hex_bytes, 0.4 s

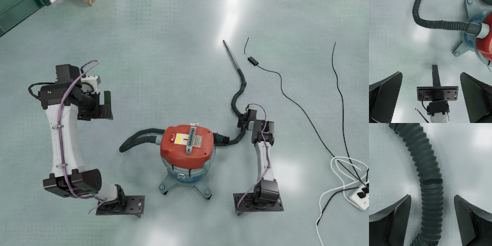R 429 1224 751, 12 74 66, 98 0 -18, 64. L -341 624 424, 2 88 47, 100 -3 1, 87. Camera 1260, -1 85 53, 100 1 0

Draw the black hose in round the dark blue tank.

7EA7FD8578097E780A479800800800800800800000
